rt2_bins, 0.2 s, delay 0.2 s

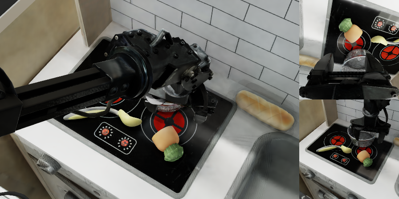R 283 -57 100, 20 6 -98, -27 96 0, 56. Camera 21 -168 606, 43 26 -86, 51 -86 0

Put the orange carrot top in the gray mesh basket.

0 124 127 123 129 127 159 0
